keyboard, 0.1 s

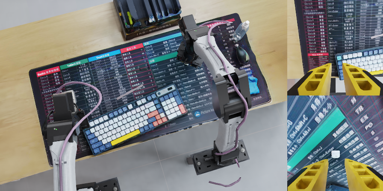R 180 1189 402, 0 100 -1, 91 0 -41, 30. L -231 1081 160, -8 95 29, 96 -1 27, 20. Camera 1223, 0 98 22, 100 0 0

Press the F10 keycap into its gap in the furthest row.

R> f3 x1 L> x1
